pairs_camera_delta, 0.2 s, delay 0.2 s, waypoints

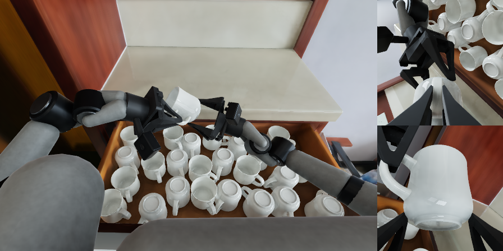R 20 -36 525, -94 -32 7, 33 -92 22, 69. L -29 -13 459, 77 20 60, -59 56 58, 9. Base. Camera 620, 1 -70 -72

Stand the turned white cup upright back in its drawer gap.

R: position x=+0 y=-1 z=-1 rotation rx=+0.0 ry=+0.1 rz=-0.5 grip=+18 | L: rotation rx=-0.3 ry=+0.5 rz=-0.2 grip=-9 | base forward=+0 left=+0 turn_left=+0.0
